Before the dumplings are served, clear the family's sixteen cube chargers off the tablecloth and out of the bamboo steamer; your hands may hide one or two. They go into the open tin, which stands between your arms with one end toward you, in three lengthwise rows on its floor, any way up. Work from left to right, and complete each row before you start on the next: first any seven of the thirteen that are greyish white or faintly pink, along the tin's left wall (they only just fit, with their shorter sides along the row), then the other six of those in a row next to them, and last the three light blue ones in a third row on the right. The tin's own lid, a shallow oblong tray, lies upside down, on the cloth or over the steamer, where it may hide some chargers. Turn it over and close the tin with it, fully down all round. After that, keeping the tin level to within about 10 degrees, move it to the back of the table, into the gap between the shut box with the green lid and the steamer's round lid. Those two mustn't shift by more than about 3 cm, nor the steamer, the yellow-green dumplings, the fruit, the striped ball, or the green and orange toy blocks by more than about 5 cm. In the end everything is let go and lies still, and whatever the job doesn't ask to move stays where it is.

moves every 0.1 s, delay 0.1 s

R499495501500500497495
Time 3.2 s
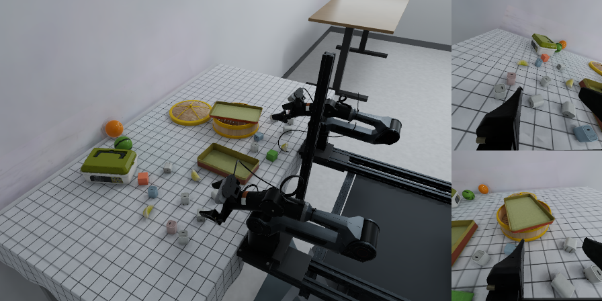C538 R559694568422539549554503584100 L486692432416537541534476591100

R498490501499500493495
R494480504499499488475
R490473506498498484477
R480470511497496480467
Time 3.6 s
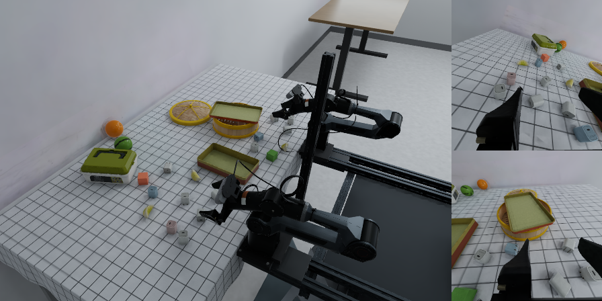C538 R558690568425546547553500585079 L486692432416537541534476591100

R473470515496495478478
R462476523495493477473
R454481528493491477483
R446491533491489479491
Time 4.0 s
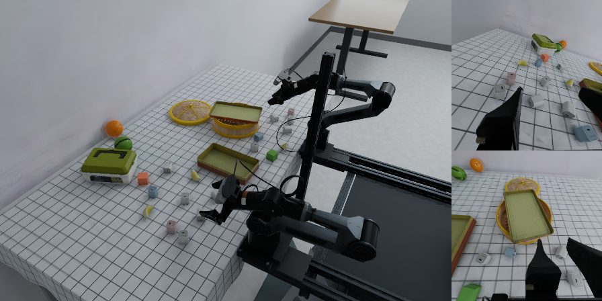C538 R549680573436565540547492588040 L486692432416537541534476591100

R443499536490488481500
R445512538490488484500
R447520538490488486500
R456530534490489489500
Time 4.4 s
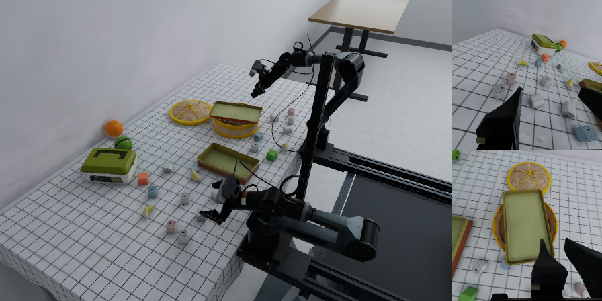C538 R530681585448582524534494594035 L486692432416537541534476591100

R463532530492490493500
R476528520494493496500
R485522513496495498500
R493512506
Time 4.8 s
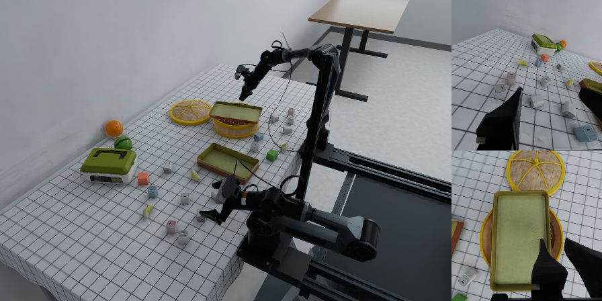C538 R519691594454588512525500597035 L486692432416537541534476591100

R497505504
R498501503
R499500504
R499500504
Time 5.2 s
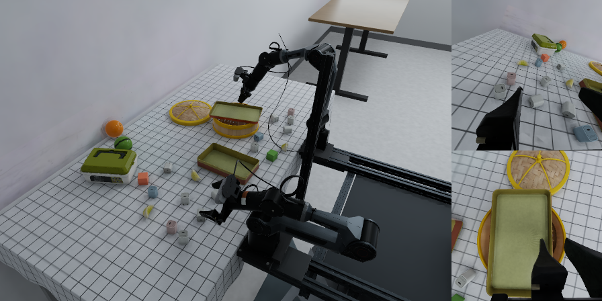C538 R518693594454588510523501597035 L486692432416537541534476591100

R499500504
R499500502
hold
hold
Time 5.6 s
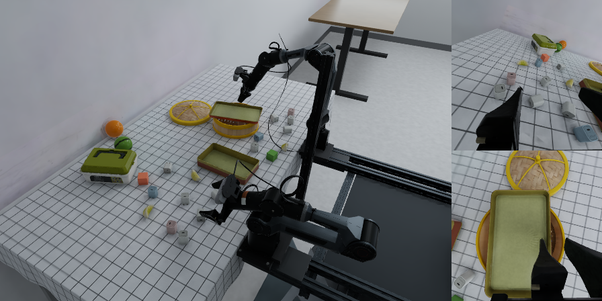C538 R518693595454588510523501597035 L486692432416537541534476591100

hold
R500505500
R500510500500501500500
R501518501
R502524500501503500500
R502524500
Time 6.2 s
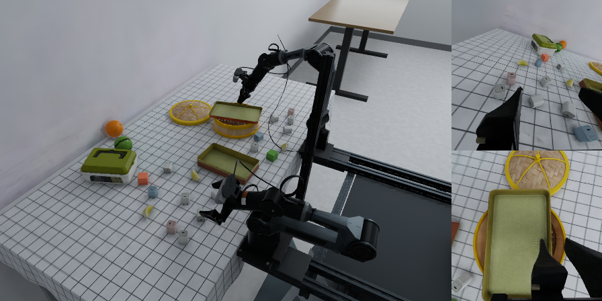C538 R518696595454588510524501597035 L486692432416537541534476591100

R501521500
R500513499500501500482
R500507498500500500482
R501504497500500499474
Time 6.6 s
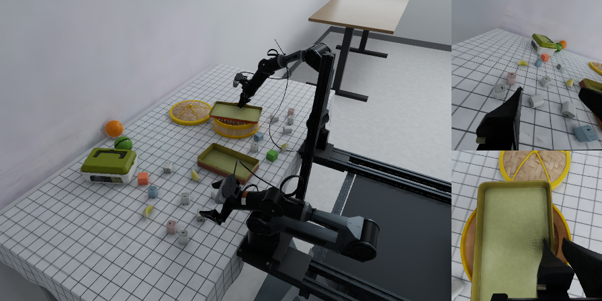C538 R518701596454588512526501597022 L486692432416537541534476591100

R501503497500500499482
R501504497500500499495
R502504497
R502503498
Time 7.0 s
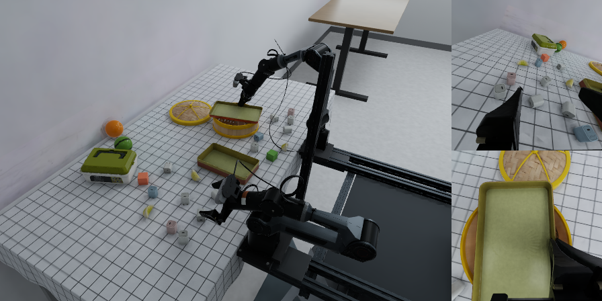C538 R518701596454588512526501597002 L486692432416537541534476591100

R502503498
R501503498
R501503498
R501503498
R501502498
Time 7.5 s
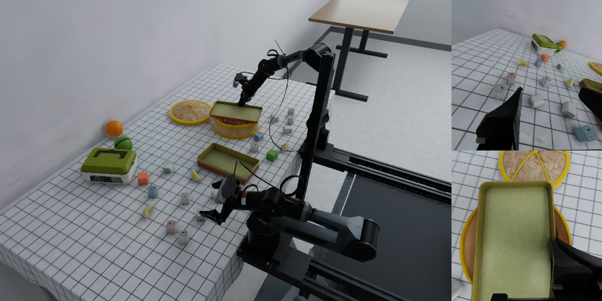C538 R518701596454588513526500596002 L486692432416537541534476591100

R501502498
R501502498
R501502499
R501502499
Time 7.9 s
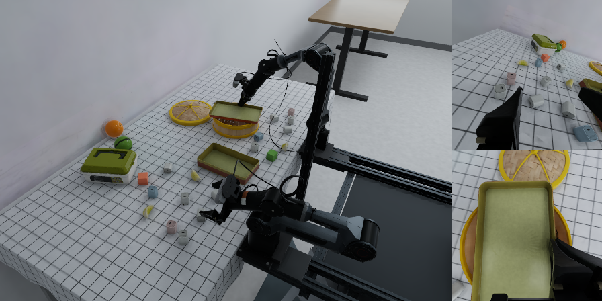C538 R518701596454588513527500596002 L486692432416537541534476591100

R501502499
R501502499
R501502499
R501502499
R501501499
R501501499
R501501499
hold
R501492499
R501482499
R500469500
R499458500
R489456501
R479458504503501503499
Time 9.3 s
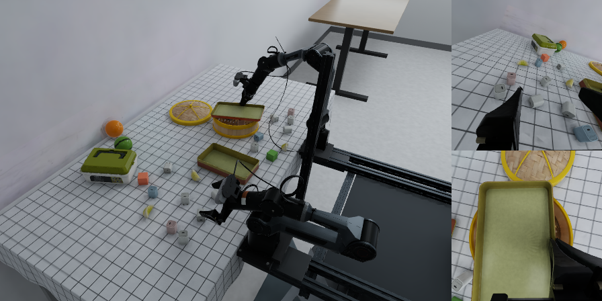C538 R520698593459591508526503597002 L486692432416537541534476591100

R465462503503502503499
R457467500502502502499
R448472495502503501499
R443474491502504501499
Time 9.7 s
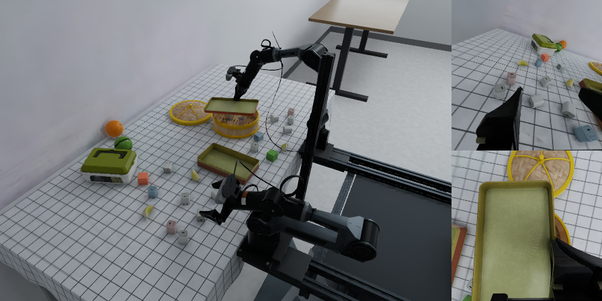C538 R510692592461592508527503596002 L486692432416537541534476591100

R436477484502506501499
R433480479502507502499
R430486471503508503499
R429490465504508504499
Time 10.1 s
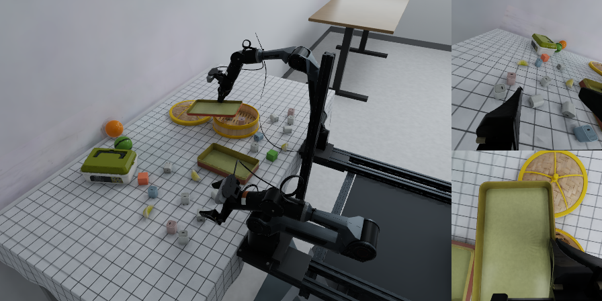C538 R491691585467594510531501595002 L486692432416537541534476591100

R431496459504509506499
R434500454504509508499
R440504451503509510499
R444505449503509511499
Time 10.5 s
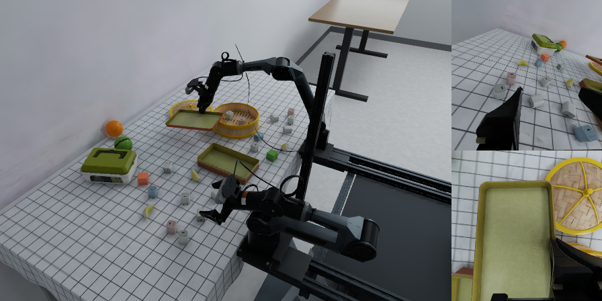C538 R471698570469594516539497592002 L486692432416537541534476591100

R450511452502509512499
R454516455502508514499
R462521464501506514499
R466525471500505514499
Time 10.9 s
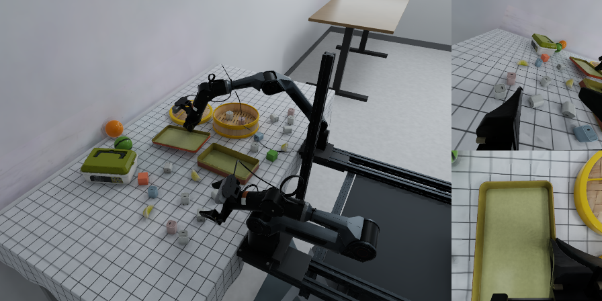C538 R460712553468592521547495588002 L486692432416537541534476591100

R473514483500503512499
R482508493500501508499
R490501499500500505498
R493499500500499503499
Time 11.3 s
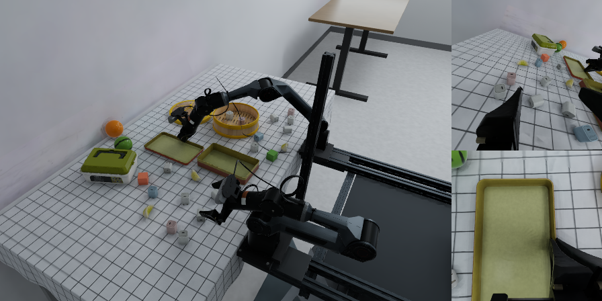C538 R454718547461589523551500586002 L486692432416537541534476591100

R493499501500499503499
R493499501500499503499
R493499501500499503499
R493499501500499503499
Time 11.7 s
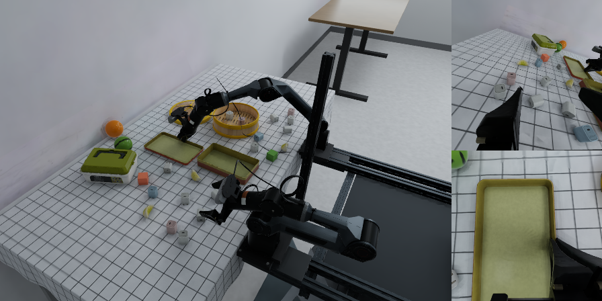C538 R454718547461589523551500586002 L486692432416537541534476591100

R494499500
R496499500
R498499500
hold
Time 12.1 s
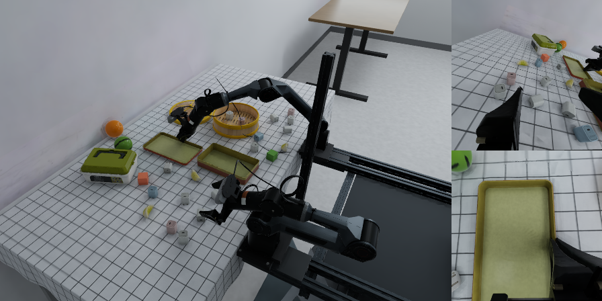C538 R452718547459588523550501587002 L486692432416537541534476591100

hold
R499499500500500500523 L500498501500500496500
R499500500500500500523 L500495503499500491500
R499495500500500501521 L498491506498499484481
R500489500500501501507 L496488509498499479481
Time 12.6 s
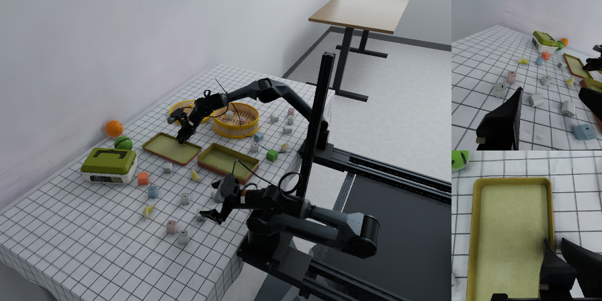C538 R452719547459588523550500587025 L486692432418542540532476592095

R501478500 L490488514497497474475
R501466500 L486490517495495471484
R509458493499502500500 L479495523493493470481
R516451487497503500500 L473499524489491471488
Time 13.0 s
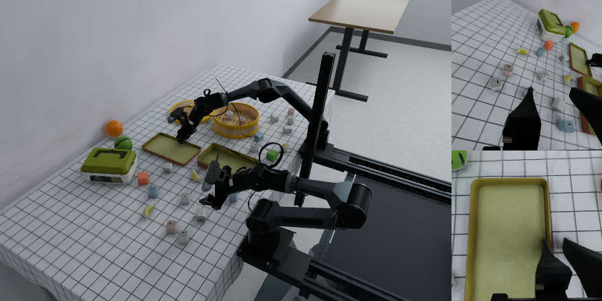C538 R453718548461589524551499586029 L483688437433566536522472593063

R529450477495505500505 L468508527486489474494
R540451470494507500505 L468515530485489475500
R555456467493509499511 L470524531485489479500
R565458467493511498509 L472530529485489482500
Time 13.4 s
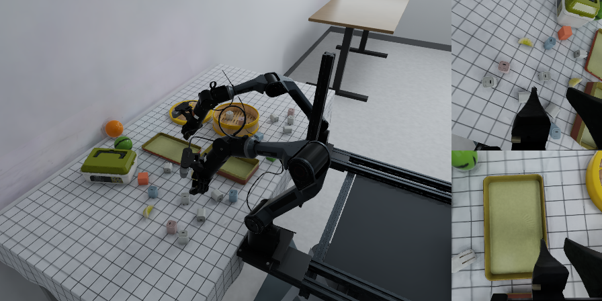C538 R462708541465591523554500584036 L472691446454587518504483598055

R575462471494512497513 L479535524486490487500
R581465476495513497509 L483534520488492490500
R586474483496513498508 L490526512492495495500
R589481489496514498500 L495517506495497497500
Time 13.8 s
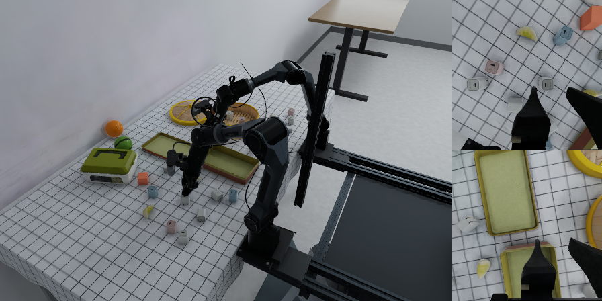C538 R486701531473594521564501577051 L465702454467595500493498600055

R586489496497513499500 L498508503
R583495501498513499500 L498503503
R572502506499511500500 L499500503
R563508508499510501500 L499500502
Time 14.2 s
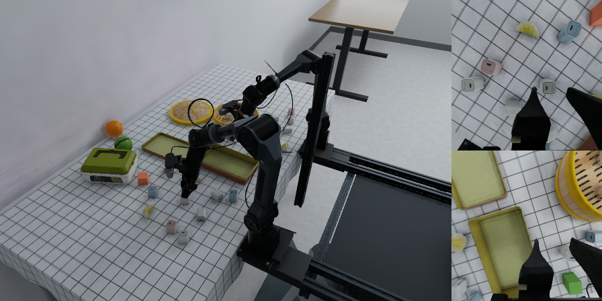C538 R515701529481595523574498568054 L465705454469595496491501600055

R545510507499508502500 L499500502
R532510505498506503500
R515503503498504504500
R505497501498502504500
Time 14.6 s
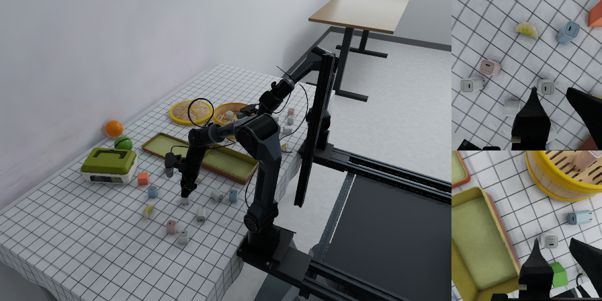C538 R531707532484595525579497561054 L464705455469595496491501600055

R500492500499501504500
R499491500499500504500
R500491500499500503500
R500490500499501503500
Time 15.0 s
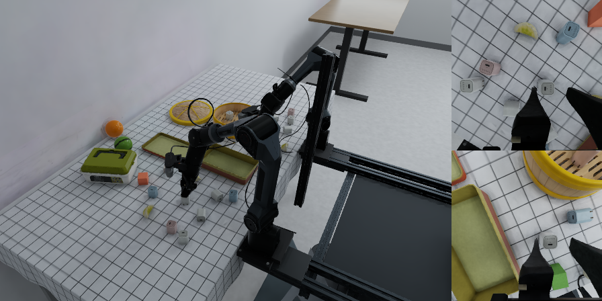C538 R532708532483595525579497561054 L464705455469595496491501600055

R499490500499501503500
R499492500
R499495500
R500497500
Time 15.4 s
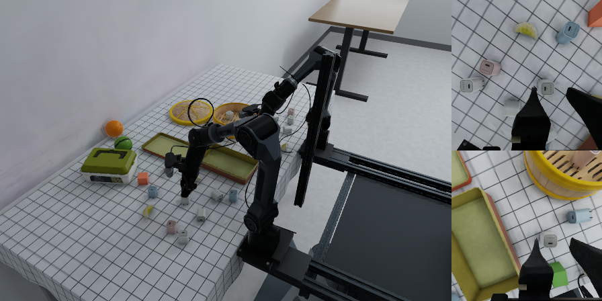C538 R531706531481595524579500561054 L464705455469595496491501600055

hold
hold
hold
hold
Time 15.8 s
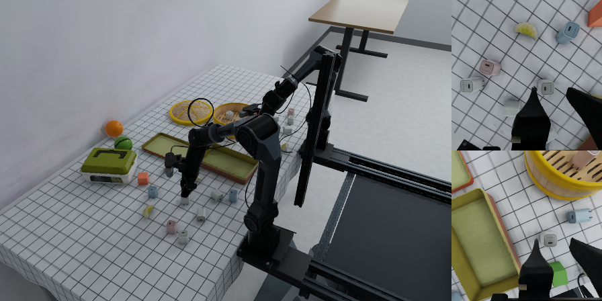C538 R531706531481595524579501561054 L464705455469595496491501600055

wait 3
R499504500
R499509499
R500517498
R501524498500498499500
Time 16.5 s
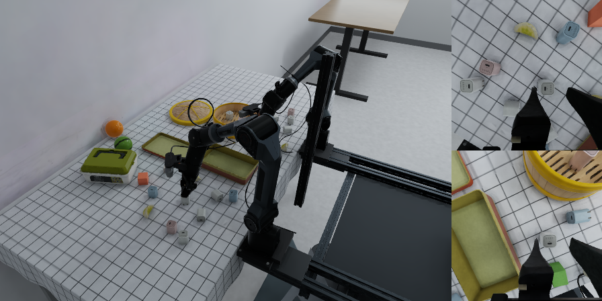C538 R531706532480595525580501560054 L464705455469595496491501600055

R502526498
R502524498
R502517499500499499489
R502511499500499499489
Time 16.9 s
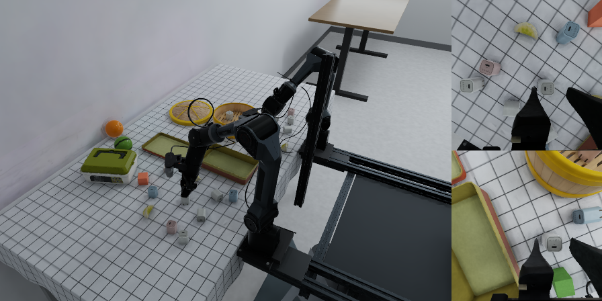C538 R531712531480595524579501561052 L464705455469595496491501600055

R502508500500499499468
R502507500500499498474
R503507500500500498486
R503507500500500498489
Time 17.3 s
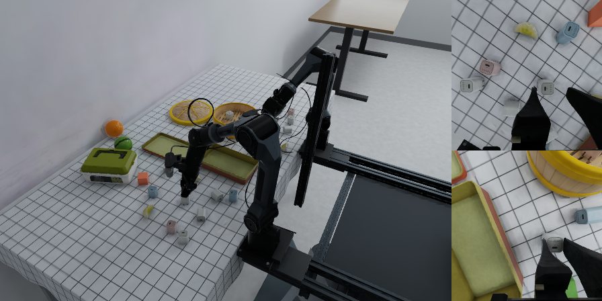C538 R531712531479595524579502562029 L464705455469595496491501600055

R503507500500500498489
R503507501500500498489
R503506500
R503506500
R503506500
R503506500
R503506499
R503506499
R503506499
R503506500
R503506500
R503496500
R503487500
R494471495501498498490
R483454491500497499490
